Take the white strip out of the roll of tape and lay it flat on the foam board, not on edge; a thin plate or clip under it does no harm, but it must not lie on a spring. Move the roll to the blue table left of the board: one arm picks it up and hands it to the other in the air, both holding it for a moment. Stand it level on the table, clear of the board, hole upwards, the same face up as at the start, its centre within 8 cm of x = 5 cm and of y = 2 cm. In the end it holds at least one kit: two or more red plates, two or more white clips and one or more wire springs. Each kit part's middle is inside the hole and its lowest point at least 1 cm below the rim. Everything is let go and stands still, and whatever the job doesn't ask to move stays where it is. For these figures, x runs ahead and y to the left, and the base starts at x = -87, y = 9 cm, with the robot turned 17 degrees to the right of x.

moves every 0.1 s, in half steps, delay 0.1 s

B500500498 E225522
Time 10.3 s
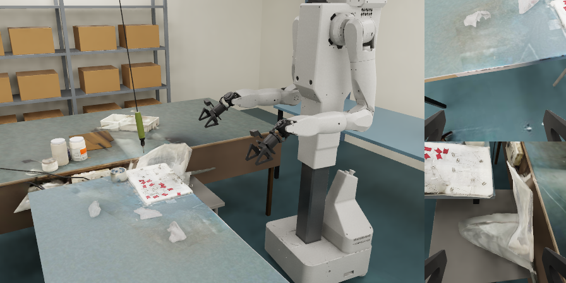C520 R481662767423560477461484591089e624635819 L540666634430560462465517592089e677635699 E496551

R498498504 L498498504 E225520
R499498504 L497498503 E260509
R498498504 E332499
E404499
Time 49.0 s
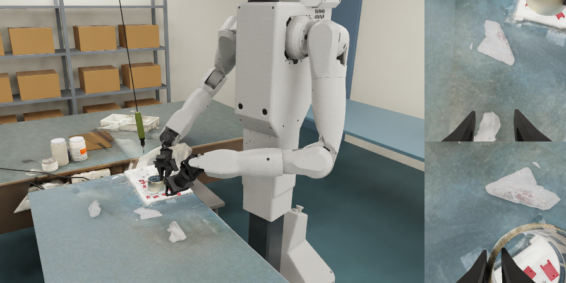C520 R440696639496578437400501508013e505597742 L453682589452576544573506568035e587631557 E445555

R516492475498484500490e485502494 L475498545502514500500
R514492477498484502490e487502494 L473496543500516500500
R526496475498478502490 L473504553500522498500
R537496467498472500490 L468508562500524498500
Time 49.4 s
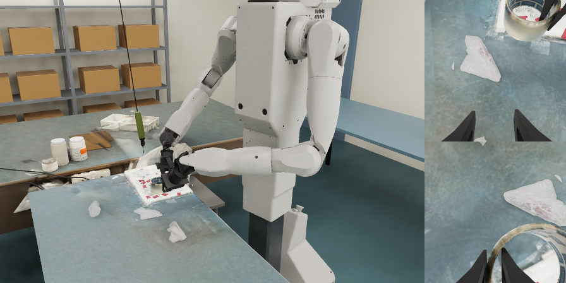C520 R446696634506578438400501491013e500596741 L449684601462577552583503556035e576630558 E445555

R520494476498482500490 L471494544502514502500
R509492480498486502490 L475492541502514500500
R511492480498486502490 L481502542502516498500
R517494479498484502490 L480506538500514498500
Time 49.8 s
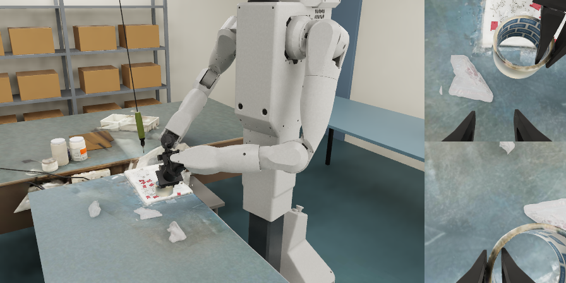C520 R451696631513578439402501481013e496596740 L444684609468576556588502548035e568628560 E445555

R517494481498486500490 L480498536500512500500
R511496484498488500490 L485496531500510500500
R506494487498492500490 L488496522500508500500
R504494489498494500490 L492500515500506498500
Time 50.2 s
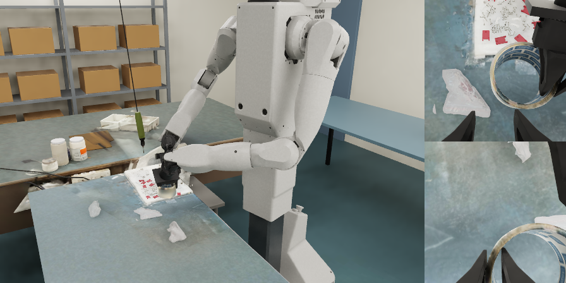C520 R454696628519578440404501472013e494597739 L441684616473576559591501541035e561627563 E445555

R507498493498494500490 L494502513500506498500
R509498492500492500490 L492502514
R507498491500494500490 L492500515500506500500
R503496491498494502490 L493498517500506500500
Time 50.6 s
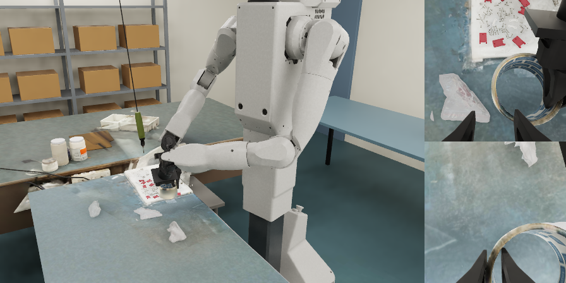C520 R456696627522577440405502468013e492597738 L440685618475576560592500538035e559626564 E445555

R503496493 L494498513
R501496496 L495498505
R501496496 Le492494491
R501496496 Le494494489
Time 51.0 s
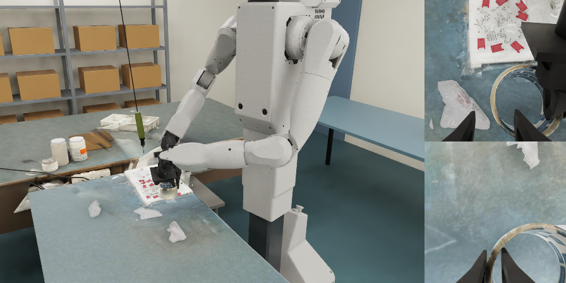C520 R456696626522577441406501466013e492597738 L439685620477576560593500536035e557625565 E445555

R501496496
L499500494
hold
hold
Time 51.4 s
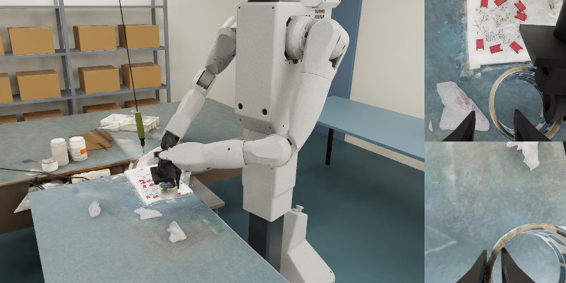C520 R456696626522577440406501466013e492597738 L439685621477576560594500535035e556625564 E445555

hold
hold
hold
hold
hold
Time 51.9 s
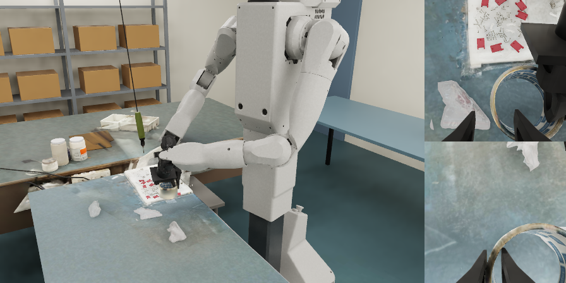C520 R456696626522577440406501466013e492597738 L439685620477577560593500536035e556625564 E445555

hold
L494514515
L491526528
L495522527
L495514529
L494516523
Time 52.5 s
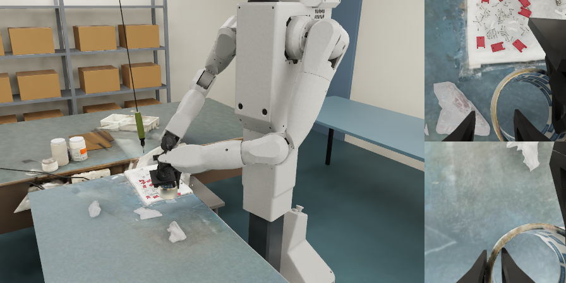C520 R456696626522577440406501466013e492597738 L438689623477577560593500536035e554625566 E445555

L495518519
L499516518e486494502
L500508514e489494496
L499508506
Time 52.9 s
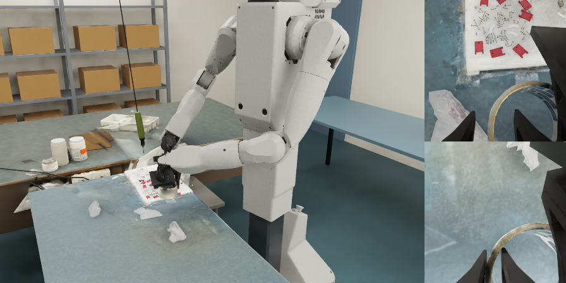C520 R456696626522577441406501466013e492597738 L438693628478577560593499536035e552624568 E445555

L494508499
L494512503
L497512507
L497506509
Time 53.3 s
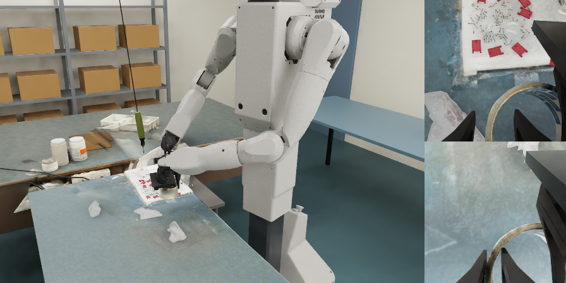C520 R456696626522577441406501466013e492597738 L437695627477577560593500536035e551624569 E445555

L499500506502502500465
L499498504502502500465e493494493
L498500502500500500480e495496493
R504500501 L502498500500502500485
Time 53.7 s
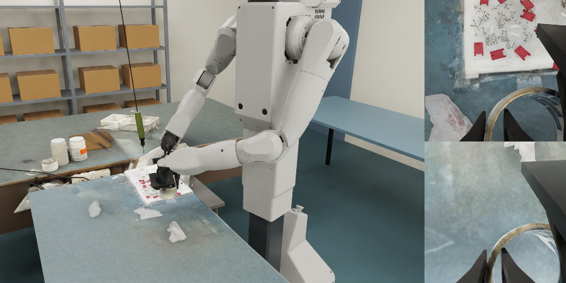C520 R455696626521577440406500467013e492597738 L436695628476576560593500537016e550623569 E445555

R504500501 L504500501500504500486
R504500501 L507502503500504500486
R504500501 L504500501
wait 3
R502500500500498500521
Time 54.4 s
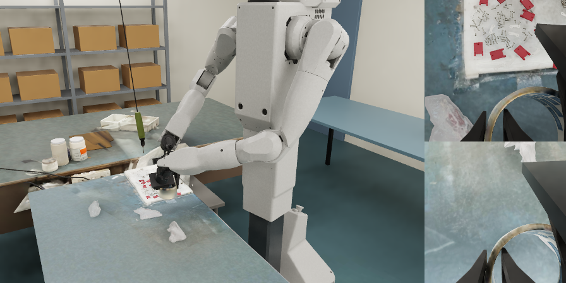C520 R456696626521577440406500467013e492597738 L436695628476576560593501536015e550623568 E445555

R502500500500498500521
R498500500502502500518
R488500500502506502500 L489498498498494500490
R490500500 L494498501
